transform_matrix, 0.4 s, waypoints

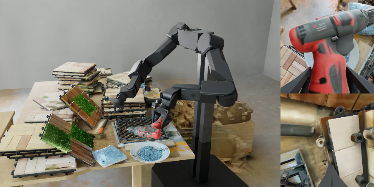R 510 -106 71, 19 -36 -91, -36 -89 28, 0. L 417 396 187, 50 23 -83, 42 -91 1, 57. Camera 984 1687 878, -32 -88 -34, -94 34 0
right matrix: 0.913 -0.363 0.186 0.510 -0.279 -0.889 -0.363 -0.106 0.297 0.280 -0.913 0.071; gripper: 0.000
left matrix: 0.754 0.421 0.504 0.417 0.354 -0.907 0.229 0.396 0.553 0.006 -0.833 0.187; gripper: 0.057

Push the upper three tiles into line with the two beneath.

right matrix: 0.909 -0.383 0.166 0.503 -0.296 -0.871 -0.391 -0.127 0.294 0.306 -0.905 0.063
left matrix: 0.754 0.423 0.503 0.417 0.355 -0.906 0.230 0.396 0.553 0.005 -0.833 0.186; gripper: 0.016
